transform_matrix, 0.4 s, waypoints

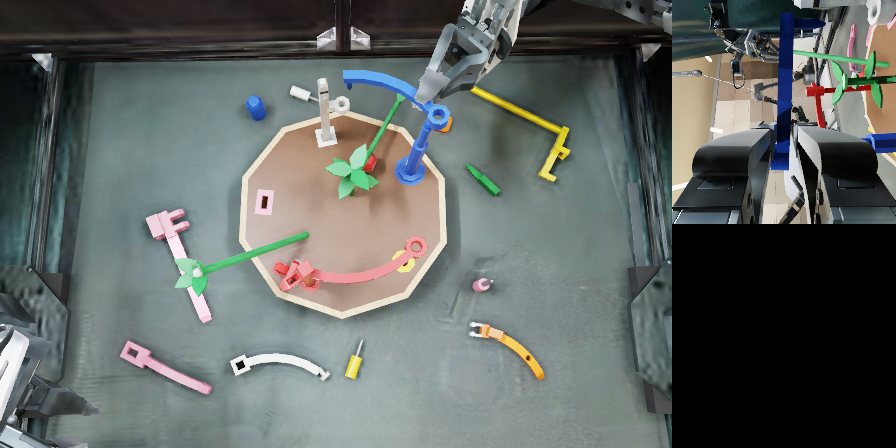R 246 -81 222, -69 73 -3, -2 -5 -100, 9. L -76 248 212, -20 -46 -87, 93 -37 -1, 24. Camera 2 5 718, 22 1 -98, -1 -100 -1
right matrix: 0.727 -0.015 -0.686 0.246 0.685 -0.050 0.727 -0.081 -0.046 -0.999 -0.026 0.222; gripper: 0.009
left matrix: 0.316 0.928 -0.197 -0.076 0.807 -0.372 -0.458 0.248 -0.498 -0.015 -0.867 0.212; gripper: 0.024

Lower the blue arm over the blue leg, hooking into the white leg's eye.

right matrix: 0.722 0.009 -0.692 0.247 0.692 -0.006 0.722 -0.076 0.002 -1.000 -0.010 0.231; gripper: 0.000
